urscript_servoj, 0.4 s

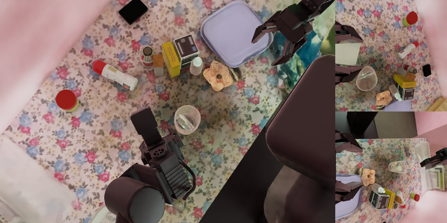R joints -34 -100 87 -130 -34 -3 20, 215 -246 185, 19 67 -72, 96 -26 0, 69. L joints -18 50 -45 -131 104 55 64, 301 96 175, 36 -27 -89, -47 -88 8, 53. Camera 205 189 1199, 12 -16 -98, -81 -59 0
servoj([-0.5891, -1.7411, 1.5236, -2.2699, -0.5976, -0.0509, 0.3519]) # right
rq_move(89) # right
servoj([-0.3072, 0.8652, -0.7822, -2.2895, 1.8146, 0.9583, 1.1134]) # left
rq_move(128) # left

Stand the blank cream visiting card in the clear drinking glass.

rq_move(88) # right
servoj([-0.3691, 0.9044, -0.7749, -2.3677, 1.4990, 1.0439, 0.6688]) # left
rq_move(142) # left
